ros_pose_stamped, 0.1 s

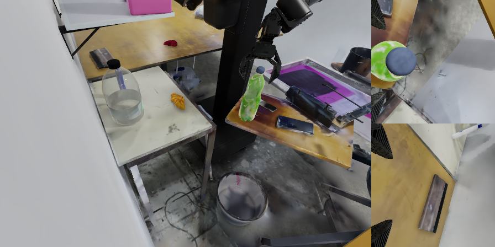R 267 -549 240, 71 40 -58, 48 -88 -2, 95. L 145 521 197, 41 40 -82, 71 -71 0, 95. Camera 719 947 645, -34 -61 -71, -87 49 0
right_pose: {position: {x: 0.2673, y: -0.5487, z: 0.2395}, orientation: {x: -0.862, y: -0.214, z: -0.444, w: 0.122}}
right_gripper: {position: 0.0946}
left_pose: {position: {x: 0.1448, y: 0.5212, z: 0.1969}, orientation: {x: -0.881, y: -0.365, z: -0.278, w: 0.114}}
left_gripper: {position: 0.0946}

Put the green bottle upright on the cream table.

left_pose: {position: {x: 0.1446, y: 0.5203, z: 0.1958}, orientation: {x: -0.880, y: -0.368, z: -0.277, w: 0.115}}
left_gripper: {position: 0.0551}
